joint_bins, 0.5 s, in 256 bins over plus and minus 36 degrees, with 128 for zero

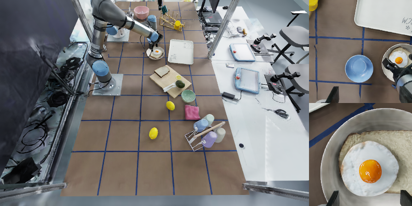R joints 127 -62 101 -132 -97 69, 430 79 42, 8 -6 -99, -54 -84 0, 88. L joints -93 -88 -87 -94 92 -6, 472 224 378, 2 4 -100, 6 -100 -4, 88. Camera 423 -1126 1010, 1 49 -87, 100 0 1

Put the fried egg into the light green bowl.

128 131 129 124 128 128 255 128 128 128 128 128 128 255
